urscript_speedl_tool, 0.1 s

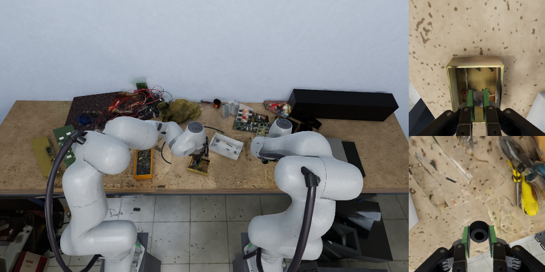R 353 1171 595, 0 100 0, 91 0 -42, 31. L -20 1207 596, 2 100 -1, 25 1 97, 15. Camera 1262, 1 84 54, 100 -1 0

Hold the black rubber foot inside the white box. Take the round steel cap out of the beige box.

speedl(in_tool([0.000, 0.000, 0.000, 0.00, 0.00, 0.00]), a=5) # right
rq_move(255) # right
speedl(in_tool([0.142, -0.020, -0.042, -0.03, 0.02, 0.01]), a=5) # left
rq_move(255) # left
